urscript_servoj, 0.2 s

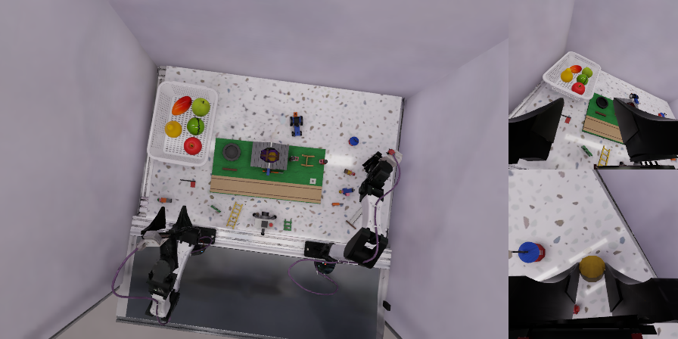R joints -17 102 57 5 9 8, 427 -458 58, 67 -38 -64, -49 -87 0, 40. L joints -11 10 54 -45 -24 -23, 137 332 336, 98 22 -2, 21 -90 38, 87. Camera 274 52 1429, 4 1 -100, 13 -99 -1
servoj([-0.2972, 1.7889, 0.9986, 0.0831, 0.1583, 0.1403]) # right
rq_move(139) # right
servoj([-0.1948, 0.1712, 0.9350, -0.7878, -0.4163, -0.4006]) # left
rq_move(0) # left

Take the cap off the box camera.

servoj([-0.2981, 1.8376, 0.9573, 0.2455, 0.1625, 0.1317]) # right
rq_move(172) # right
